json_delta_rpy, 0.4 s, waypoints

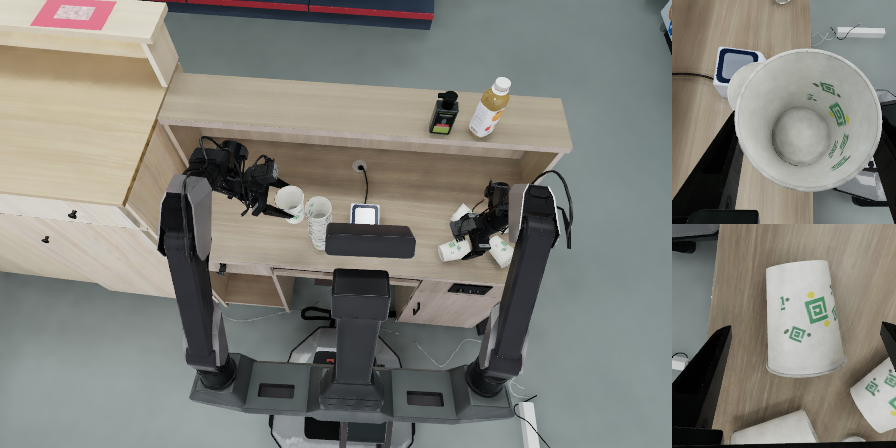R 349 -327 97, -5 38 -92, 98 19 3, 90. L 346 163 323, -4 -87 -50, -100 2 4, 67. Camera -142 45 1158, 46 0 -89, 2 -100 1

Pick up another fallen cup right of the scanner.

{"right": {"position": {"x": 5.9, "y": -5.1, "z": -6.6}, "rotation": {"roll": -3.7, "pitch": 0.6, "yaw": 3.4}, "grip": 0.86}, "left": {"position": {"x": -14.8, "y": -3.0, "z": -2.0}, "rotation": {"roll": 3.5, "pitch": -1.2, "yaw": -1.9}, "grip": 0.53}}
